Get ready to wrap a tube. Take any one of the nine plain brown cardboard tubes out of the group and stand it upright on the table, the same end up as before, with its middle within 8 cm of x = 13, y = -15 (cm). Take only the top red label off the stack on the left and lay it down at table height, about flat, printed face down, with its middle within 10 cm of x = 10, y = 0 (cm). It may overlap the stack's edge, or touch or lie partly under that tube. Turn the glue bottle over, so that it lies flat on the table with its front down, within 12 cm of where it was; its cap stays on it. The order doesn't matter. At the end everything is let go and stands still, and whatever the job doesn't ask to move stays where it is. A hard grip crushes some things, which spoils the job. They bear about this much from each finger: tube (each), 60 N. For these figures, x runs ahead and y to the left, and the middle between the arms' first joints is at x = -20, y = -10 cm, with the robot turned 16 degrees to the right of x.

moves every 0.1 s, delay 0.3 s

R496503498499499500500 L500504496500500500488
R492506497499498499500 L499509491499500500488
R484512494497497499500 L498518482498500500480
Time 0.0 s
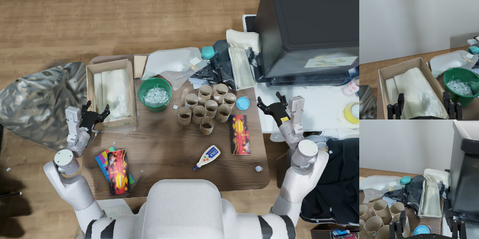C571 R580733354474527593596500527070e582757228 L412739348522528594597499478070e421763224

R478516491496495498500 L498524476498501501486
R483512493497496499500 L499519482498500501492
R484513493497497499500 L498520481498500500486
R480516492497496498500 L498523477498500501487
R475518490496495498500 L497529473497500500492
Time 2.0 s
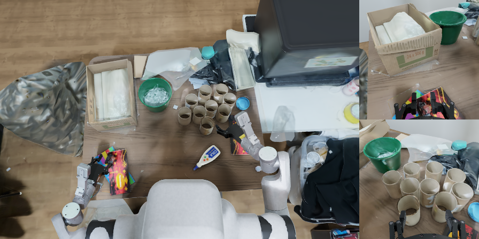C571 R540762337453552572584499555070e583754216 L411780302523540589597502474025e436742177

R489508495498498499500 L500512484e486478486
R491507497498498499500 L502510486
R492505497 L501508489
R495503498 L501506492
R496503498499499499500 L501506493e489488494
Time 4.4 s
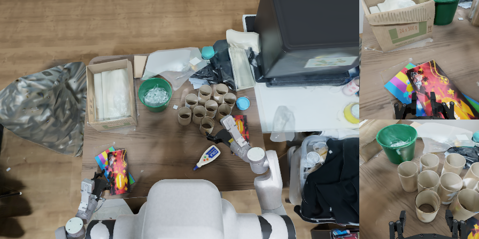C571 R530768332450557565579500561070e584754217 L412791289523544587597502474025e430728168

L499506501
L499506502
L499506501
L499505501
L499506501
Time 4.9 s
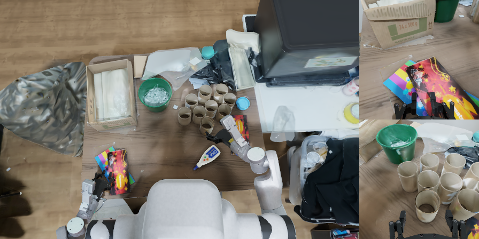C571 R530768332450557565579500561070e584754217 L412795289523544587596501474025e428729169

L500506501
L500505501499500500500
L499505501
L499504501
L500504501
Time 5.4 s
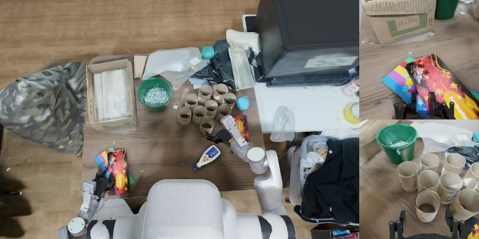C571 R530768332450557565579500561070e584754217 L412798288523544587596501474025e428730170

L500506501
L500500500
L500500500500500500500
hold
hold
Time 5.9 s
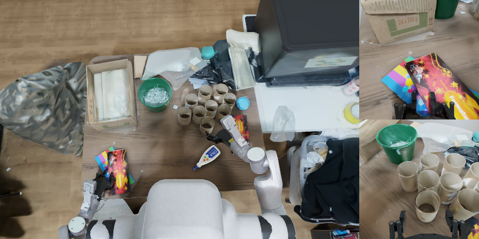C571 R530768332450557565579500561070e584754217 L412799289523544587596501474024e428731170

R500507503 L500500500500500500476
R499515506 L500500500500500500476
R497523512 L499500500500500500487
R494527516 L499500500500500500491
R492524517 L499499500500500500491
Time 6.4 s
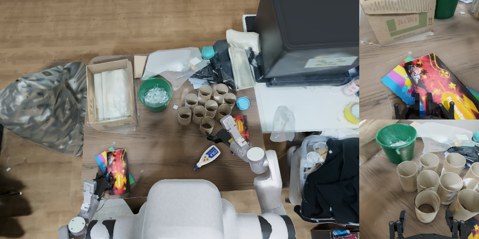C571 R530770333450557565579500561070e584754218 L412799289523544587596501473012e428731170

R490519517 L499499500500500500491
R491512514 L494495499
R492508511 L489492498
R495504508500499500479 L478488496
R497502505500499500479 L471485494
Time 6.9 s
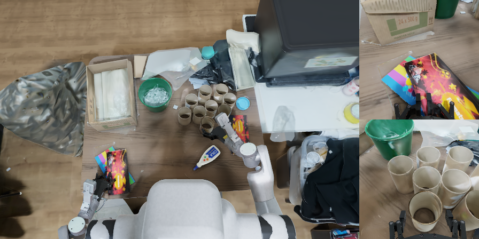C571 R527782340450557565579500561070e581757222 L411798289523544587596501474010e427731170

R499500503500500500486 L469484493
R500500501500500500491 L474484493
R500499500500500500491 L481488495
R500498500500500500491 L487489496
R500498500 L491488497
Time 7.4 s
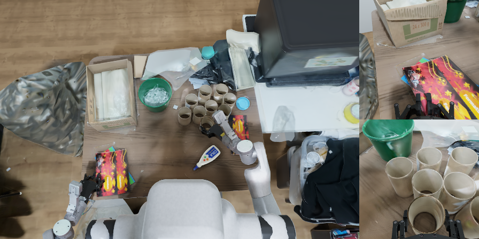C571 R525784343450557565579500561059e579757225 L400791287524543587596501473010e423728170

R500497500 L493488498
R500497500 L495489499
R500497501 L497492499
R499493500 L497490499
R498489498 L496487499
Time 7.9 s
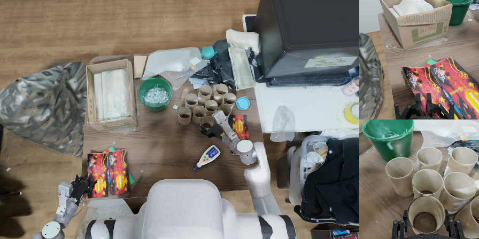C571 R525784343450557565579501561059e579758225 L394785285523544587596501474010e421725169

R498491499 L497491499
R500496500 L499496500
L501499500
hold
hold
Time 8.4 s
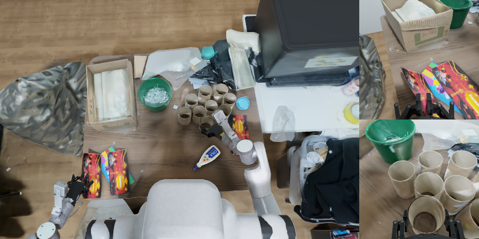C571 R524781342450557565579500561059e580757226 L392781285523544587596501474010e420723168

hold
R498498498500498500490 L506500501
R495498495500497499490 L512499502
R489497490501493499490 L524500503
R482497484500489500490 L533500505
R489499490500493500490 L523500503
R489498493501493500490 L523500503
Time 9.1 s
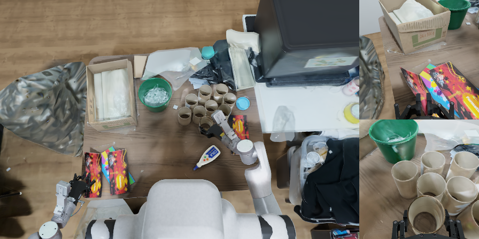C571 R523780341448557563577500564059e581757226 L396781286523544587596502473010e422722168

R484498490500490500490 L529501505500500499491
R484499489500489499490 L534500506
R484499492501490499490 L534502506
R482500493500489500490 L536504507
R482501494500489500490 L534504507500501499491
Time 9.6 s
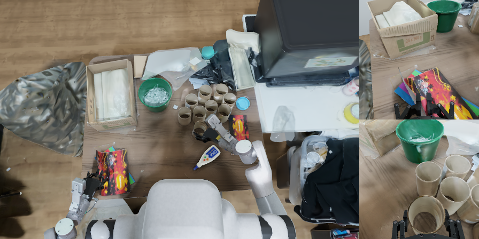C571 R514779334437557552564500577059e585755229 L411781289524544587596501473010e428722166

R483500496501490499490 L533505509
R482500495501489499490 L534507510
R483500495500489500490 L535507511500501498491
R483501496500490500490 L534508511501501499491e494507504
R482501496501489499490 L534509511e492507505
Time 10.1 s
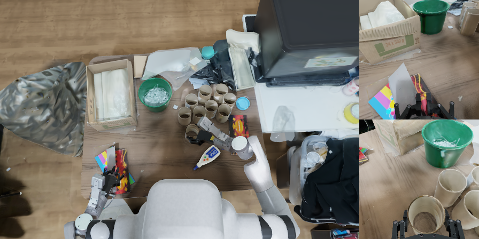C571 R505779331428557539548500588059e588754236 L428784293524544586596501472010e432724166

R482500495501489499490 L536510509500502500491
R483500496501490500490 L534510509
R482500496500489500490 L534510510501501501491
R483501496500490500490 L532510509
R484502498501491500490 L533511508501500500491e497513508
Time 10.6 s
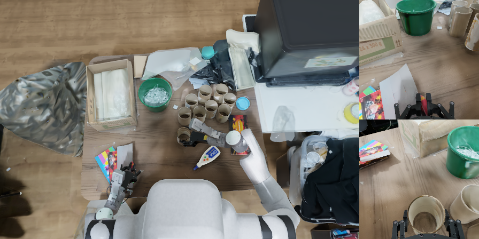C571 R497779328422557527532500595059e589753244 L442789297525544586596502471010e432728168

R485505496501491500490 L533513507501500501491e495513509
R489504498500494500490 L528511504
R492505499500496500490 L523509502501501501491
R494508499500497500490 L522510501
R496508499 L518508500e495506505
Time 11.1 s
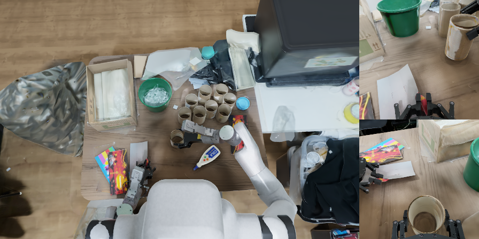C571 R490781325419557514516500599059e587753251 L458795301524544586595505470010e433734171

R498506499 L511504500500500500491e490504505
R498503499501500500514 L505502499500501501521
R499502499500500500510 L502501500500500501521
R498501498500499500508 L500500501500500500517
R498501499 L501500500
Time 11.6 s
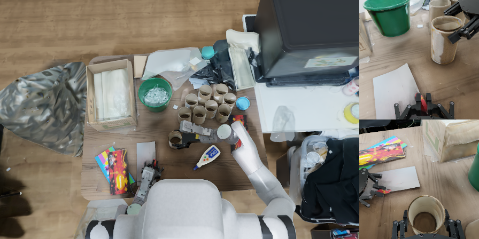C571 R488783325419557511514499599060e586753253 L466798301524544587595507470012e432737173

hold
hold
hold
R500500500 L500500501501500500509
L500500501501500500509
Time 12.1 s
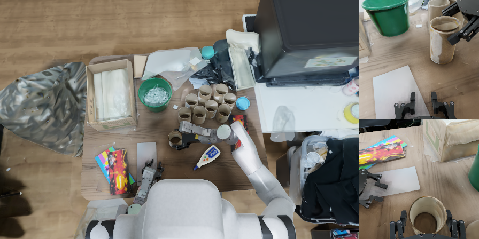C571 R488784325419557511513499599068e586753253 L466798301524544586595507470029e432737173

R504496499 L500499500500501500512
R508493499 L500497500500502500507
R515487499 L500493500500505499511e482498503
R520484498 L501490499501508499508e477497504
R525485497500497499500 L501487500502512499508
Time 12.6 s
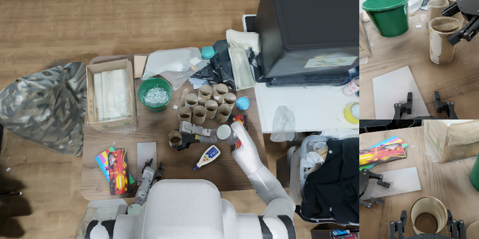C571 R488783324419557510512499599068e587752253 L466798301525543587595507469041e431737174

R528488496500493498500 L502485500501514498505
R531492498502490497500 L502485502501515498506
R532497498502487496500e527474517 L503486502502515498500
R532502497502485495500e527471521 L503487502502515498506
R534506497502483494500 L504488502502515498500
